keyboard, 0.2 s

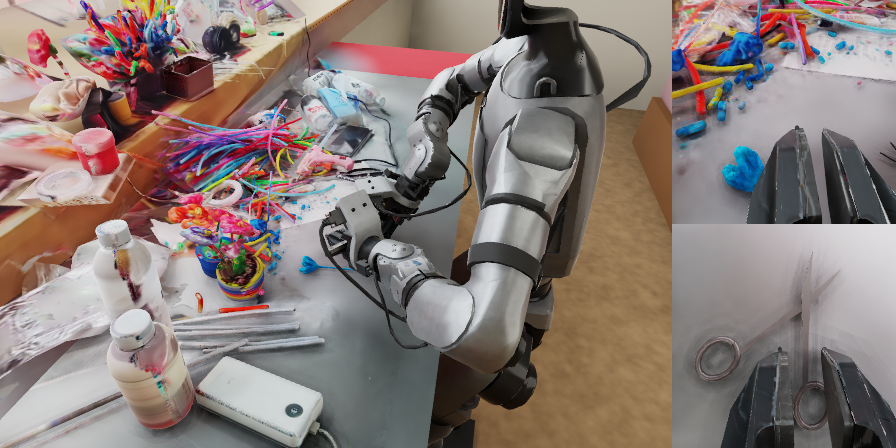R 73 542 639, -47 87 -11, -25 -1 97, 15. L -5 478 565, -54 33 77, 82 -1 58, 7. Camera 557, 0 63 78, 100 0 0

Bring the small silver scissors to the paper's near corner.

R> x1 L> d7 f5 s2 k3 q6 l5 x5
